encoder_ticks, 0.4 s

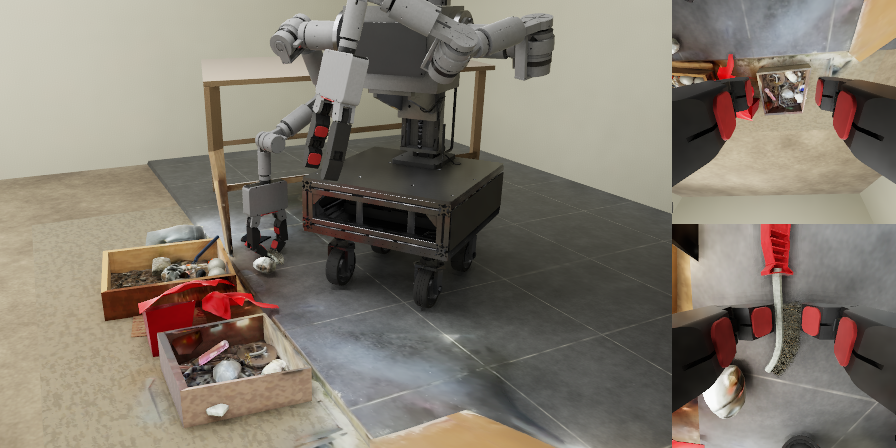R joints 65 -98 109 89 2 -63 -93, 93 -536 10, 1 0 -100, -95 32 -1, 13. L joints -166 -115 143 -57 -44 104 151, 596 30 545, 20 -14 -97, 63 78 2, 106. Torso joints 130. Base. Camera 1879 839 949, -81 -48 -34, -51 86 0
2790,936,3287,3060,2066,1337,989,13,165,736,3673,1405,1546,3229,3763,106,130,0,0,2048

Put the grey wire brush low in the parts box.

2780,929,3282,3104,2053,1306,1010,4,165,736,3673,1405,1546,3229,3763,106,130,0,0,2048
